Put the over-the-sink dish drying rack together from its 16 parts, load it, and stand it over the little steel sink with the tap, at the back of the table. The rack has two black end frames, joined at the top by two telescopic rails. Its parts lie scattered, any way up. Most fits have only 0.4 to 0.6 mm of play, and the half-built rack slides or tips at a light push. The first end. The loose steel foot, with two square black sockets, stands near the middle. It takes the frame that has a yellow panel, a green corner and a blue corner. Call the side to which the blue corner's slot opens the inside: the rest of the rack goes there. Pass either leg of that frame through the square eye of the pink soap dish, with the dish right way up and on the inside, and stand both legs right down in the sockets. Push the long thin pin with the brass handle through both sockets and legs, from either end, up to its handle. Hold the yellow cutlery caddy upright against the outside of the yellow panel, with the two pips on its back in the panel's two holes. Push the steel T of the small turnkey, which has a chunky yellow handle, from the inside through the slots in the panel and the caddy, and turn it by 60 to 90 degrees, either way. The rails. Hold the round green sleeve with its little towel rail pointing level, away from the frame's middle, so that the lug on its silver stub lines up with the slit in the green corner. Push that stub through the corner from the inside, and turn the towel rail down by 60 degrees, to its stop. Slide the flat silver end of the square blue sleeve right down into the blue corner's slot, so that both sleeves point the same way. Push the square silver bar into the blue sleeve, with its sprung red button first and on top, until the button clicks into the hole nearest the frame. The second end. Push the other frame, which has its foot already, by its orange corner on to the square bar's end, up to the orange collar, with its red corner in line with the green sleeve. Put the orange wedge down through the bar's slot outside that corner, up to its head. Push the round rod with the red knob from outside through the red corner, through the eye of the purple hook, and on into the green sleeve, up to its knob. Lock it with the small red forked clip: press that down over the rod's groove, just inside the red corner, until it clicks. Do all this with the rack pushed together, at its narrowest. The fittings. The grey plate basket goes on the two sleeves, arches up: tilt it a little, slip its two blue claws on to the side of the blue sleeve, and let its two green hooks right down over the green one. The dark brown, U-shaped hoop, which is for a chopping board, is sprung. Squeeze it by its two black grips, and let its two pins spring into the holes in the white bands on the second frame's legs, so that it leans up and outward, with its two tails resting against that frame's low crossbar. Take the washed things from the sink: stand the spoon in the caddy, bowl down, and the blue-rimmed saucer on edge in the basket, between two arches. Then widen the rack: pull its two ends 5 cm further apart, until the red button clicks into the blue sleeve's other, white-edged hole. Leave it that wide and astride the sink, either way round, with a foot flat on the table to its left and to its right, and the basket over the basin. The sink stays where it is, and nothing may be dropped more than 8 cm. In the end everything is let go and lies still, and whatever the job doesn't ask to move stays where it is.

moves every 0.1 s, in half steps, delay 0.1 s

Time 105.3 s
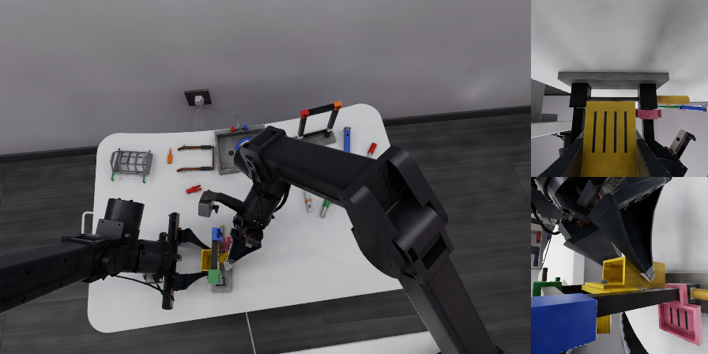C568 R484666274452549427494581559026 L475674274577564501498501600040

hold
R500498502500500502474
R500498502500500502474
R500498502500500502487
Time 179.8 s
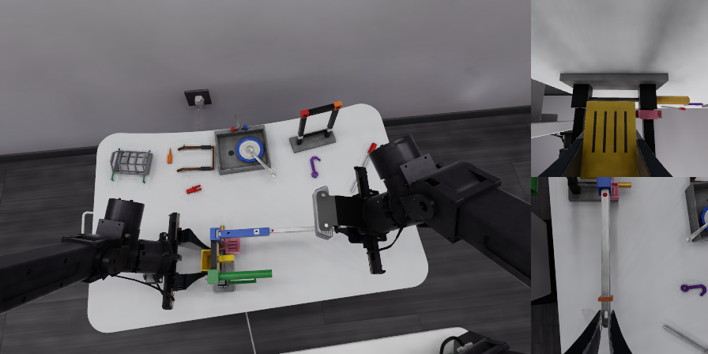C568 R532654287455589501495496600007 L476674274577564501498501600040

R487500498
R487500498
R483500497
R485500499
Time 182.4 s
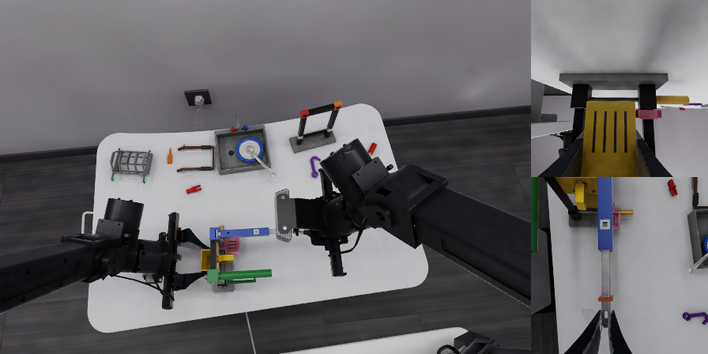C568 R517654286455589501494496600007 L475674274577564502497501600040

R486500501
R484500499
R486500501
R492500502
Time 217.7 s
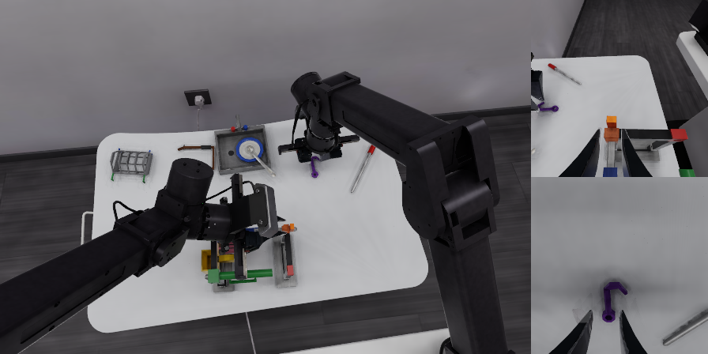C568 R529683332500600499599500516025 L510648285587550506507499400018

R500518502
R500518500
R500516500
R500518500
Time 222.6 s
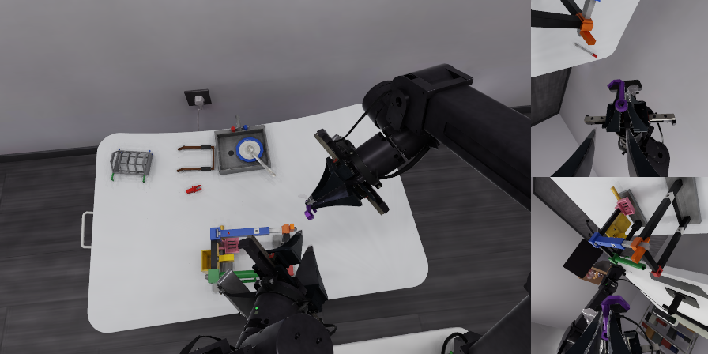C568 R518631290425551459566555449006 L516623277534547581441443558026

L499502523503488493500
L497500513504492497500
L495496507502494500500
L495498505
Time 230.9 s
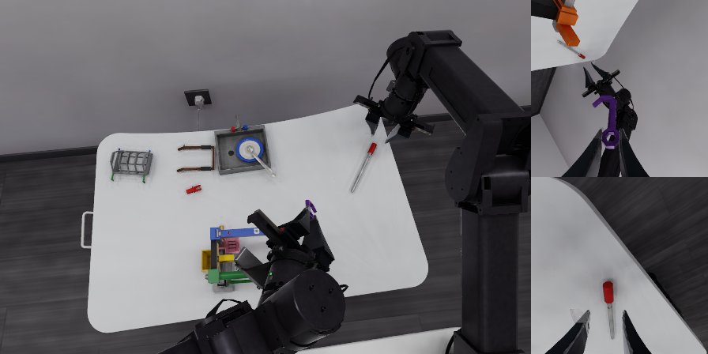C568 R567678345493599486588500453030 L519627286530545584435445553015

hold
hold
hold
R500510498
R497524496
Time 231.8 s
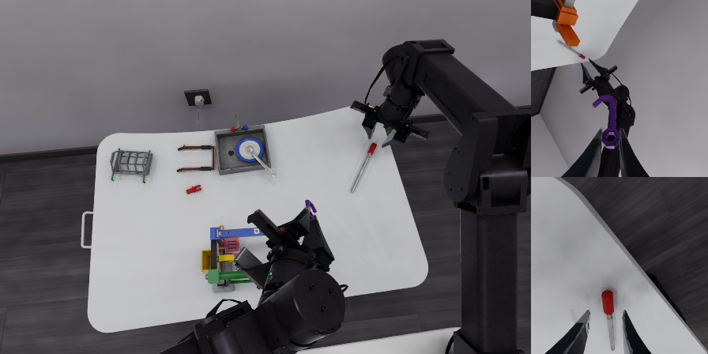C568 R566683344493599487588500453030 L519627286530545584435445553015

R499520496
R500518498
R500518498
R499522496
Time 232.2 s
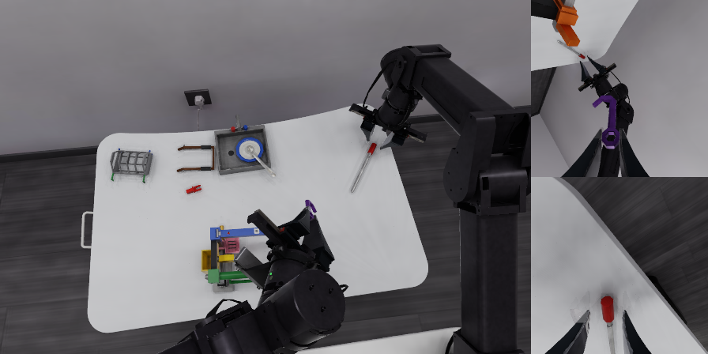C568 R566685344493599488588501453030 L519627286530545584435445553015

R499520496
R500512498
R500506498
R500506498
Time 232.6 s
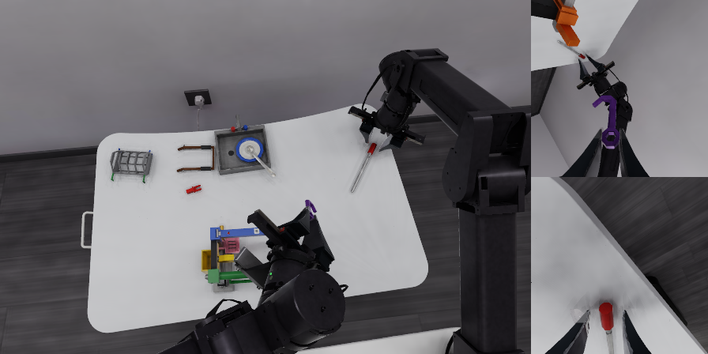C568 R566687344493599487588500453030 L519627286530545584435445553015

R500506498
R500506498498500500470
R500504498498500500470
R500502498500500500484
R500500498500500500490
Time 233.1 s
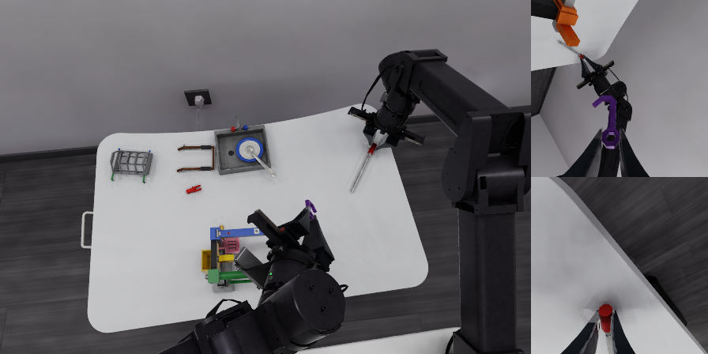C568 R566687344493599487588500453011 L519627286530545584435445553015

R500500500500500500490
R500500500500500500490
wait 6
R500492500 L483498497498500502490
R500484500 L466496493499500506490
R500470500 L443506483495506515490
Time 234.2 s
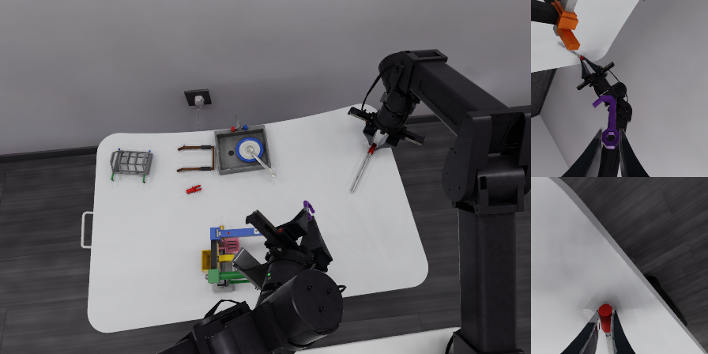C568 R566687343493599486588500453011 L516627286529546584436444553015

R500456502 L429516474491512524490
R499456504 L447552460483524536490
R499462504 L468580452476534544490
R494468491500506500490 L495598446470542543490
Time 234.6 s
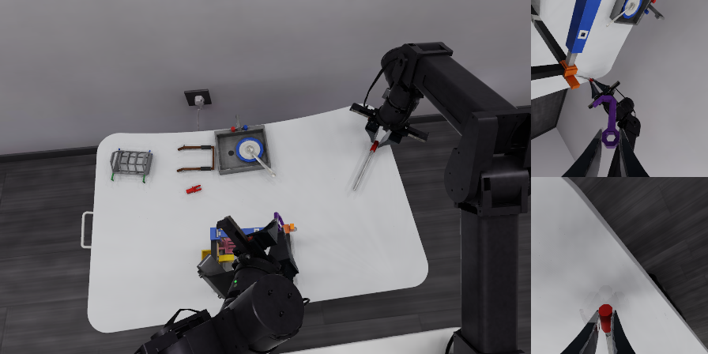C568 R565682343493599486588500453011 L506635280528559576454439564015

R490464480498514500490 L509598445469542539490
R478448453494528499490 L516588450472538532490
R471434430490538500490 L517576454475534528490
R464424403487550498490 L516550466481526518490
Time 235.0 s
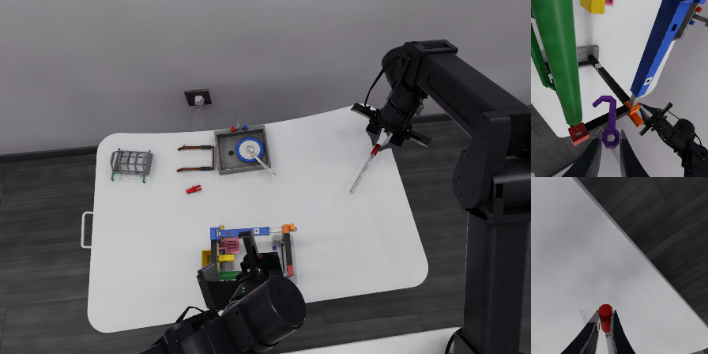C568 R563675334493598482581495441011 L508651271529577557483446582015

R464420385485558497490 L513536475486520513490
R470428371482560493490 L507518486493510507490
R473438367482560493490 L504508491496506503490
R481452359480560492490 L501500494
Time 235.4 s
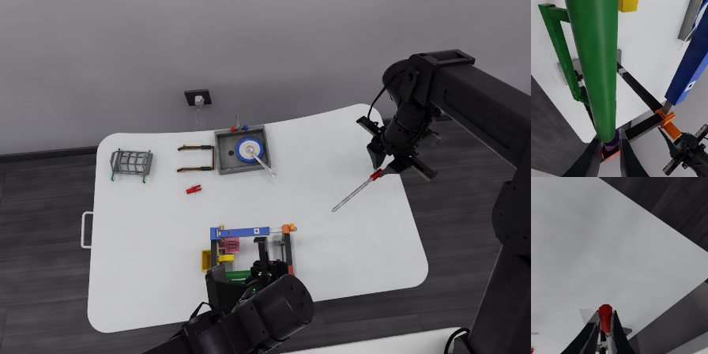C568 R557661310490596475556485419011 L509655269529581551491449586015

R487460356480560490490 L501500496
R490472363481556488490
R490480369483552487490
R480488392486544491490
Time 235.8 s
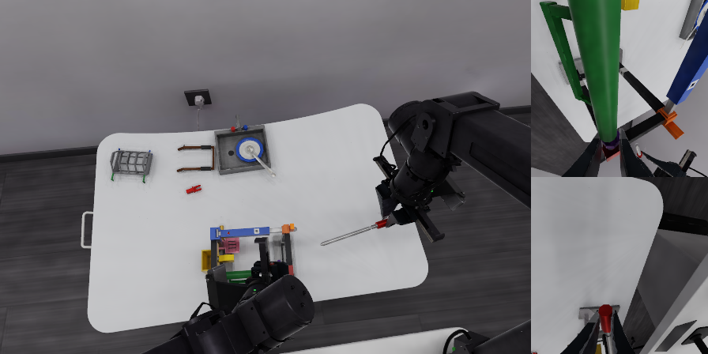C568 R556656283488594468525471408011 L509656268529581550492450586015

R470494414488536492490
R461498451493522495490
R460498474496514499490
R465498491498508500490
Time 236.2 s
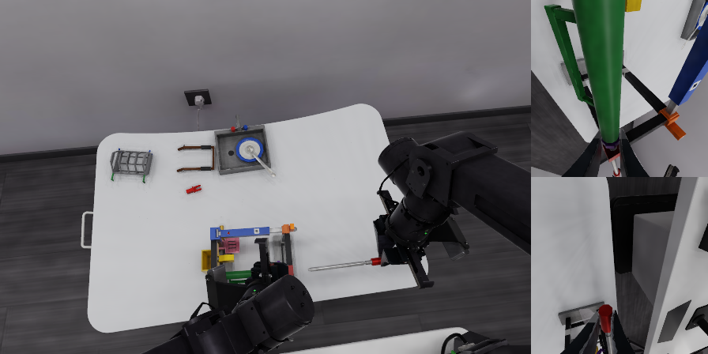C568 R550655272487593465510466406011 L509656268529582550493450586015

R474496495
R485496499
R492498500
R496498499
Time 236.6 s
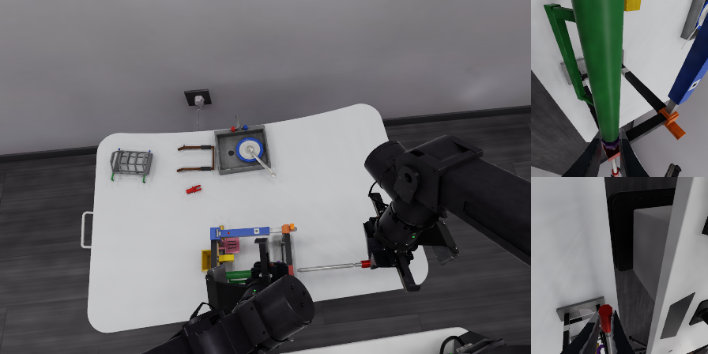C568 R547655271487593465508466406011 L509656268529582550493450586015

R496498499
R496498501
hold
hold
hold
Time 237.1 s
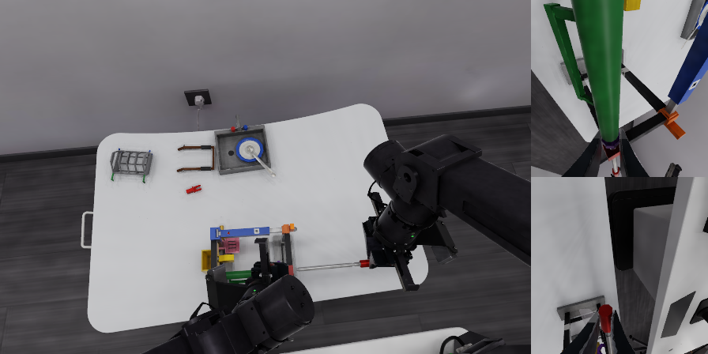C568 R546655271486593465508466406011 L509656268529582550493450586015

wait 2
R500500498500498502490
R500500500501496504490
R498500498
R494500499
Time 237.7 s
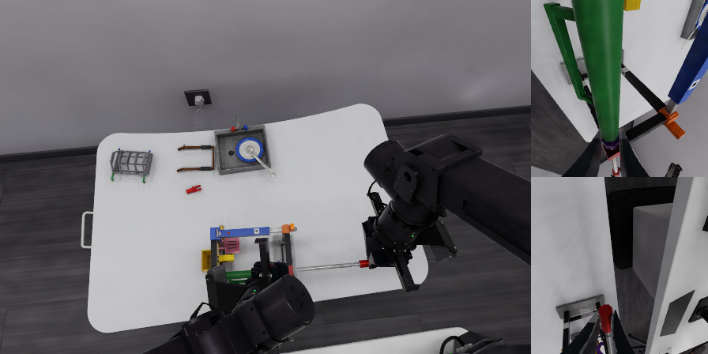C568 R546654271486592465509466407011 L509656268529582550493450586015

R494500499
hold
hold
hold
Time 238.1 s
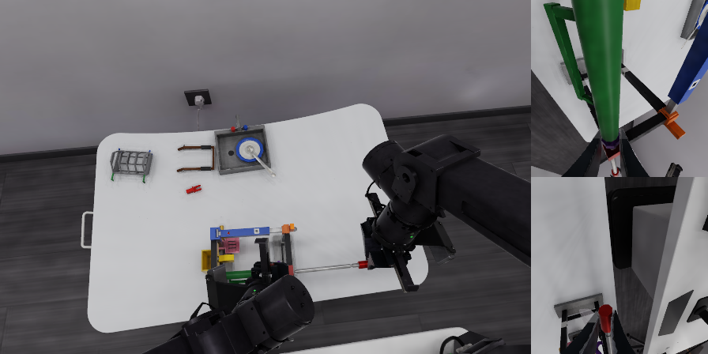C568 R545654271486592464510466407011 L509656268529582550493450586015

R496502501 L504498501
R496500501500500502490 L508498500
R494500499 L506498501
R494500499
R490500500
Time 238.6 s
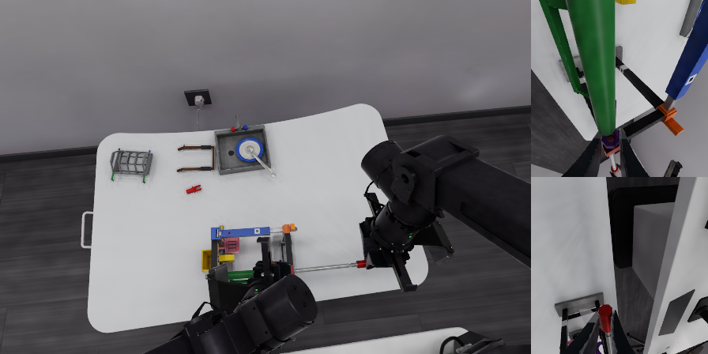C568 R545655271485592465510466406011 L510655268529582550493450586015

R487500498 L502504500
R487500498 L502504500
R489500496
R491500498
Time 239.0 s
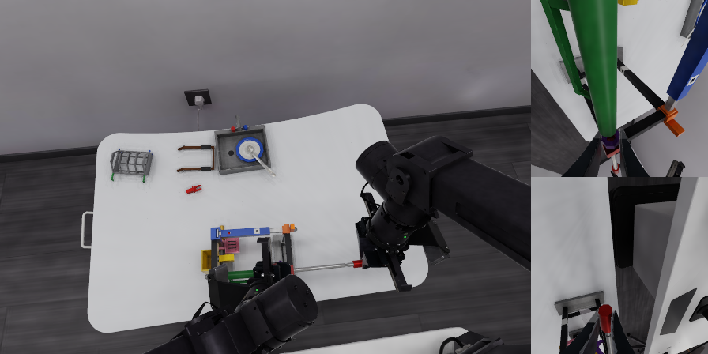C568 R543655271485593465510466406011 L510655268529582550493450586015

R496498499
hold
hold
hold
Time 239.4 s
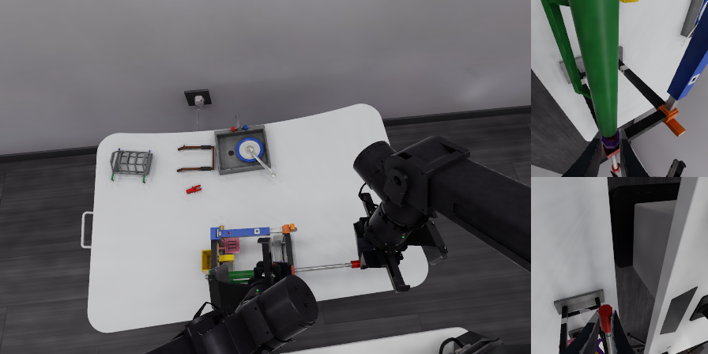C568 R543655271485593465510466406011 L510655268529582550493450586015

hold
R491500498
R485498497
R479498496
R477500497
R475500497
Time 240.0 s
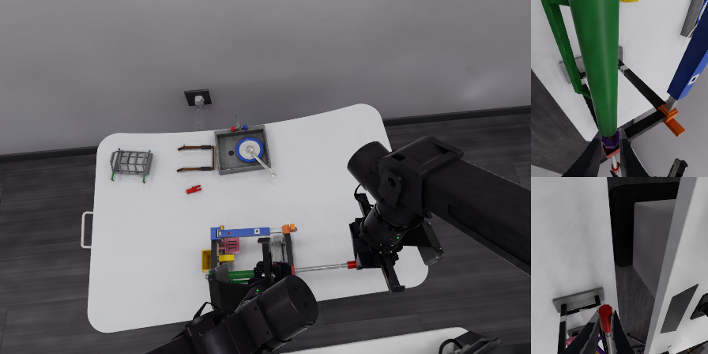C568 R540654271486593465510466406011 L510655268529582550493450586015

R473500495
R473500495
R469500496500500508490
R465500497500500510490
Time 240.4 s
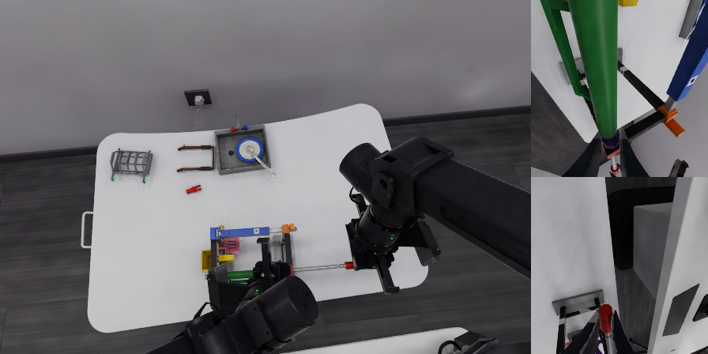C568 R540655270490593465508466406011 L510655268528582550493449586015

R463500497498498513490 L504500499
R461498498499498515490 L506500499
R458498496499500515490 L508500498
R464496495499500515490 L508500498
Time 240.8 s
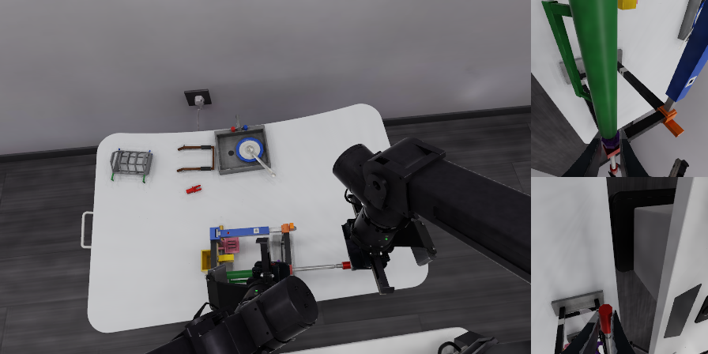C568 R538655270491594466508467406011 L509655268527582551493449586015

R469496496497500515490 L508500498
R473496497497500515490 L508500498
R473496495497500513490 L506500499
R473496497497500513490 L506500499
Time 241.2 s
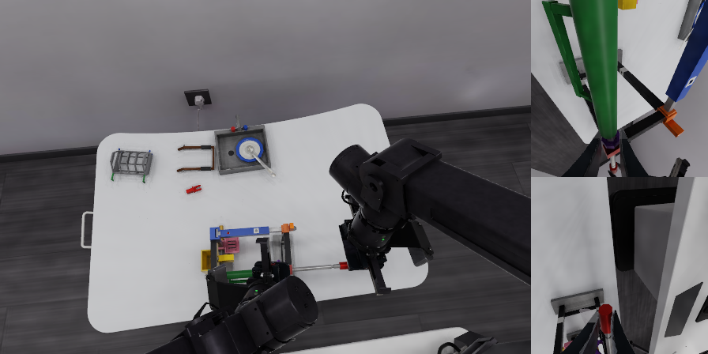C568 R536655270489593466509467406011 L510655269529581551492449586015

R483496497498500511490
R493498497
R494498499
R496496499
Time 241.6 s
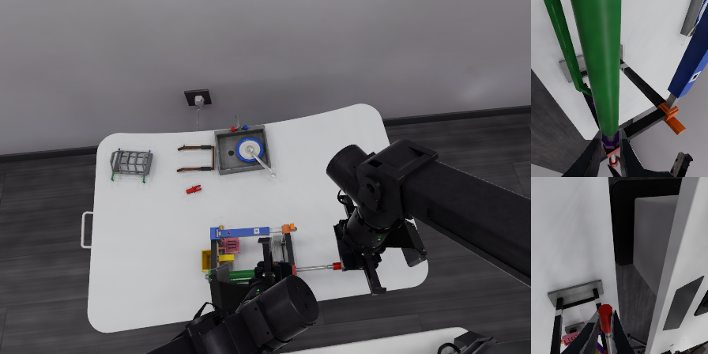C568 R534655270486593465510466406011 L511655268530581550492450586015

R496496499
hold
hold
hold
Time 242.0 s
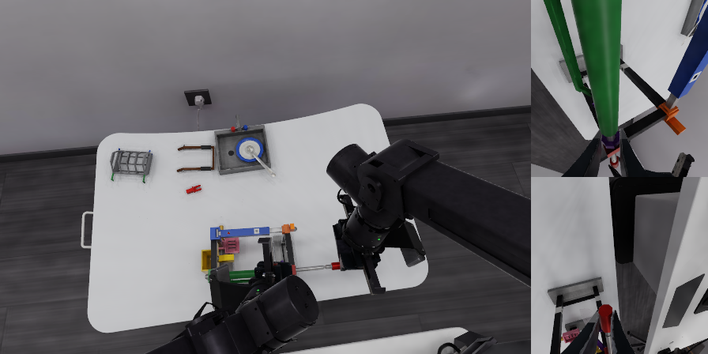C568 R534655270485593465510466406011 L511655268530581550492450586015

hold
R496500499
R489500498
R489500498
R485500497
R485500497
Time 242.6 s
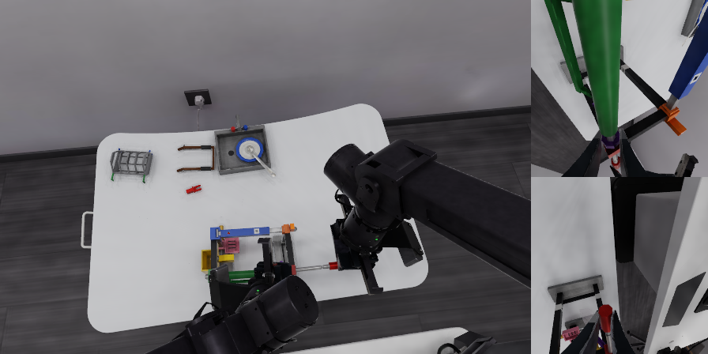C568 R532654270485593466511467406011 L510655268529582550493450586015

R487500497
R493502497
R495502497
R495502497
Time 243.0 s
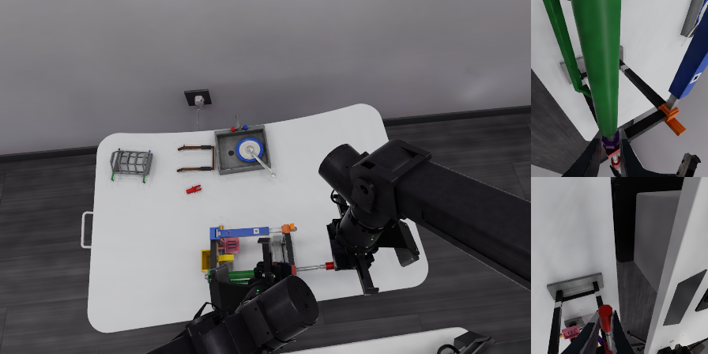C568 R531654270485593466511467406011 L510655268529582550493450586015

R496502499
R496502499
hold
hold
hold
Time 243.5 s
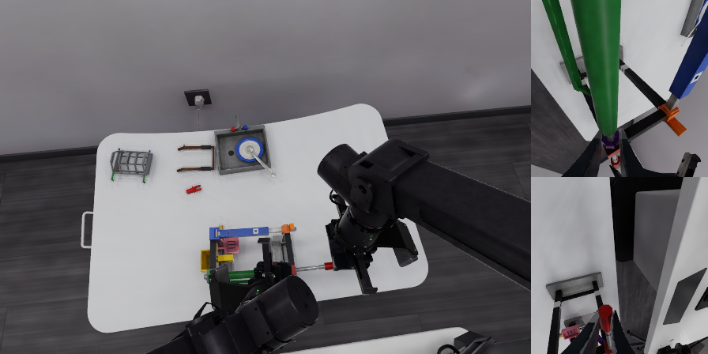C568 R531654270485592465510466406011 L510655268529582550493450586015

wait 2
R502500500500500498514 L500500500500500500514
R502500500500500498509 L500500500500500500506
R502502502502500498506
R516508509506500491500
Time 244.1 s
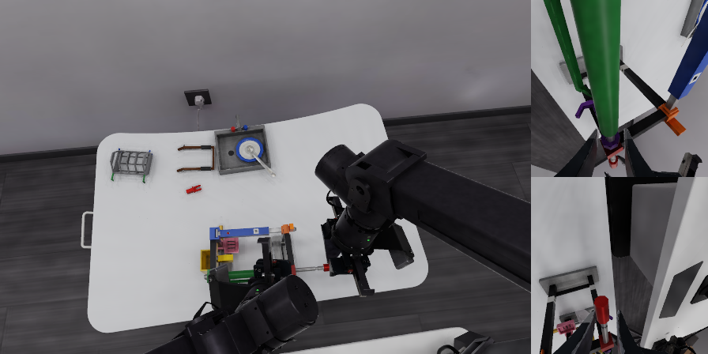C568 R529653269481591463512464407020 L510655268529582550493450586021

R516508509506500491500
R511506506503500495500
R507502505
R505502503
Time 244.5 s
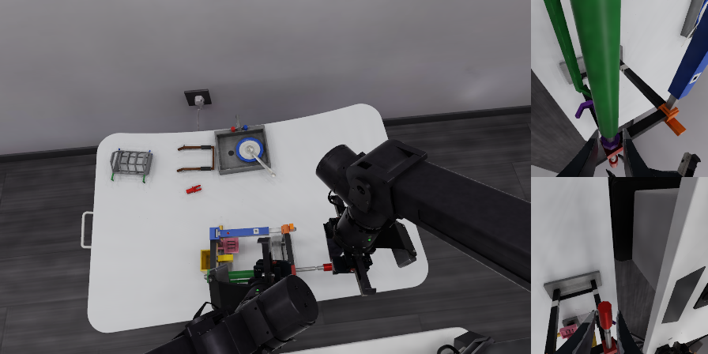C568 R530654270484592464511466407020 L510655268529582550493450586021

hold
R511500502 L497490495
R519500502 L494482489
R519500502 L493478487
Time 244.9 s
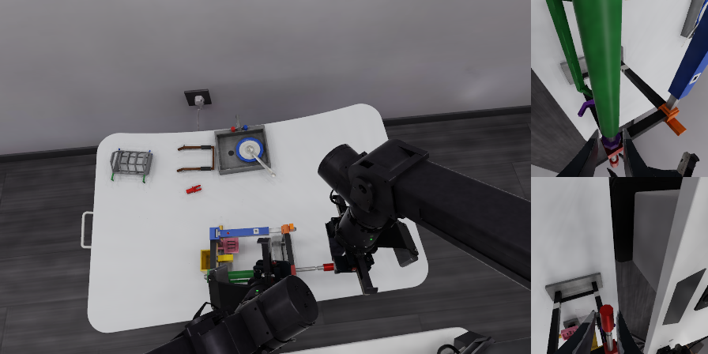C568 R532655270485592465510466407020 L510654267529582549493450586021

R516498501 L494478489
R514498499 L492482491
R514498499 L493482493
R514498497 L493482493
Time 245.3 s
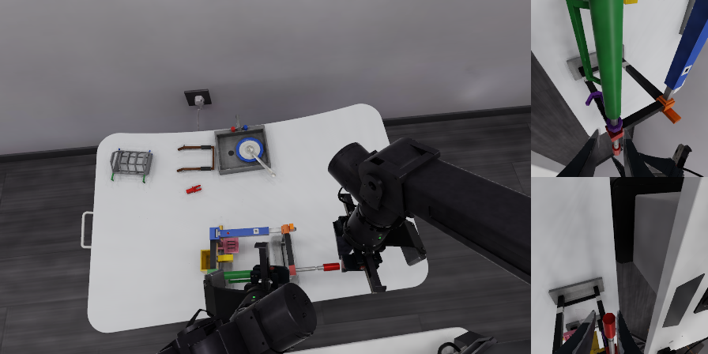C568 R535655271484592465511466406020 L509651265529582549494450587021

R510498498 L495488497
R506498499 L498492498
L498496500
R502498498500500498481 L498494502
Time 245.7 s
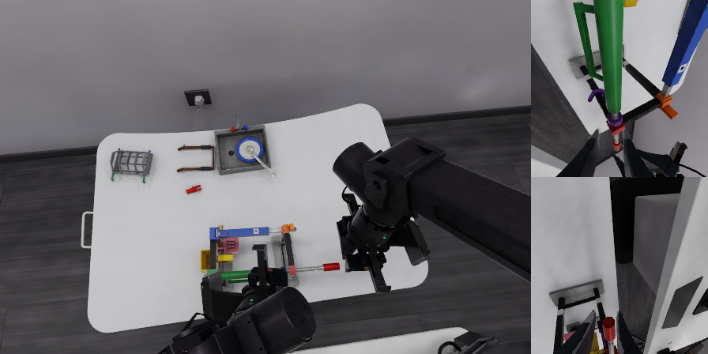C568 R536655271484592465511466406020 L508650264529582549494450587021

R502498498500500498481 L498494502
R502498498500500500492 L498494502
L500496502
hold
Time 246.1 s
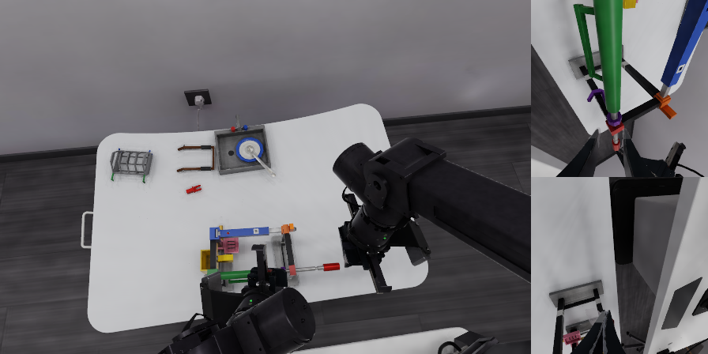C568 R536655270485592465511466406000 L508650265529582550493450586021

hold
R496498499
R492498500
R492498500
R494500499
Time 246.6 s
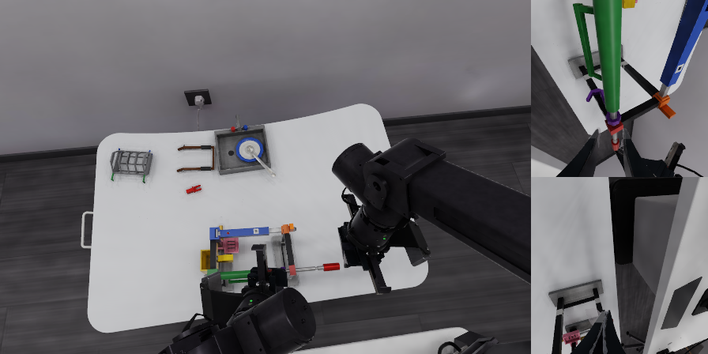C568 R535654270485593465511467406000 L508650265529582550493450586021

hold
hold
R489500498
R481500498
R477500499
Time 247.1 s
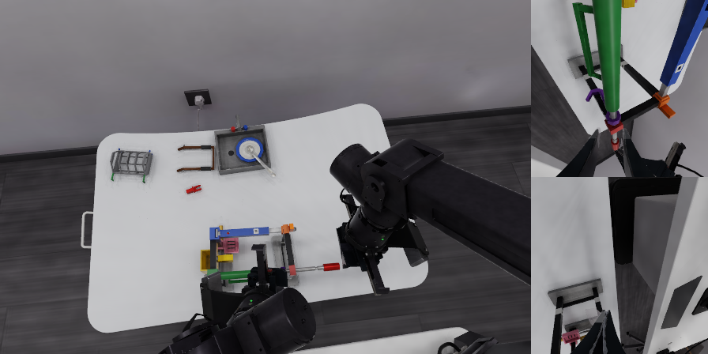C568 R534654270486593465511466407000 L508650265529582550493450586021

R478500500
R476498501
R474498501
R472500502
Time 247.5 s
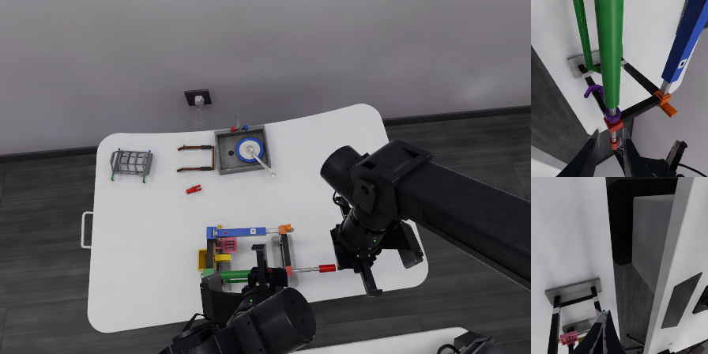C568 R532654269487593465510466407000 L508650265529582550493450586021

R474500503
R478500504
R485500505
R487500505
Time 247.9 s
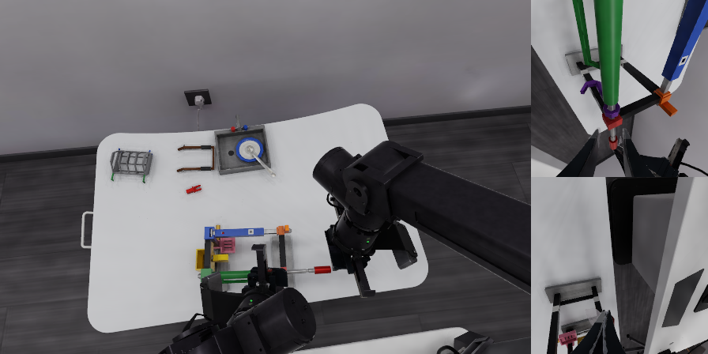C568 R530654269487593465510466407000 L508650265529582550493450586021

R488500502
R492500502
R496500501
hold
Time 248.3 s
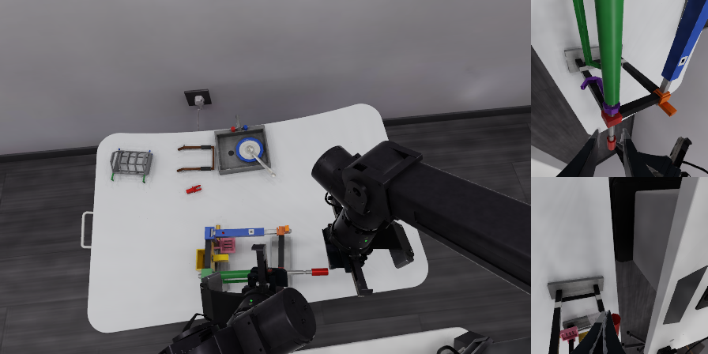C568 R529654269485593465511466406000 L508650265529582550493450586021

hold
hold
R504498499 L500500500500500500479
R512498498 L500500500500500500479
R515496493 L500500500500500500491
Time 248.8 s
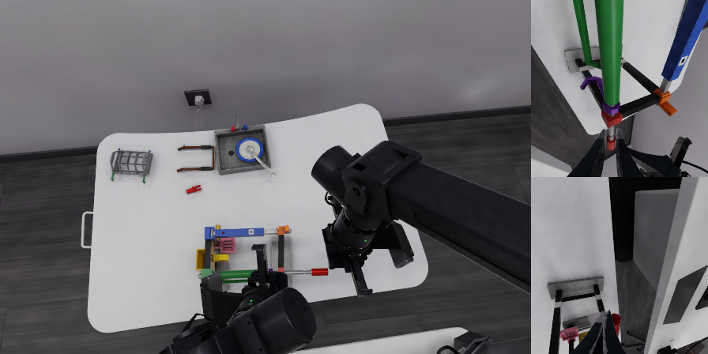C568 R529654269485592465510466406000 L508650265529582550493450586000

R516496487
R512496489 L497502507496504501500
R511500496 L493502514492510502500
R510500498 L491504516488514502500
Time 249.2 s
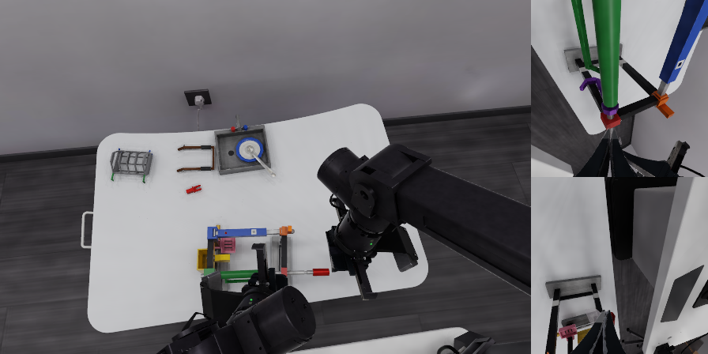C568 R530654268483592465510466406000 L508649266530583548494451587000

R510500498 L491506516484518503500
R510500498 L491506516484520501500
R510500498 L491510516482522504500
R510500498 L490512512484520503500
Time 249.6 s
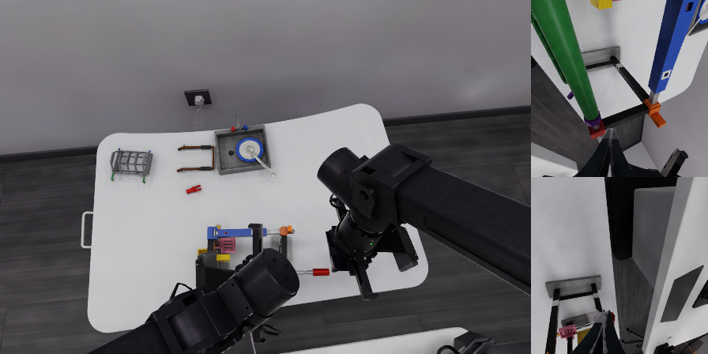C568 R530653268483592465511466406000 L505650271533587538502459591000

R508502498 L493510507486518503500
R504502499 L496516501490512502500
L501522496494508501500
L501520496
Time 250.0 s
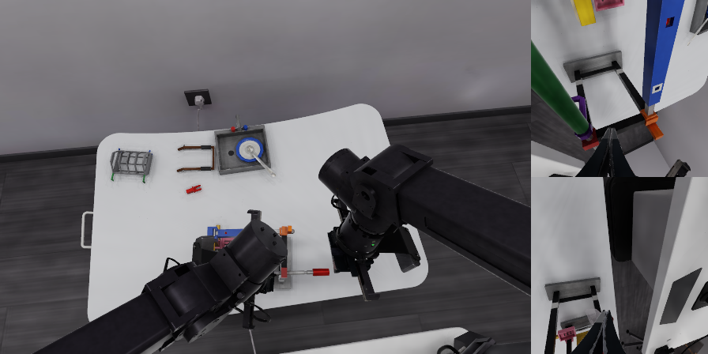C568 R531654268484592465511466406000 L504651272534589531509464593000

L504518497
L505516497
L511514496
L515508495
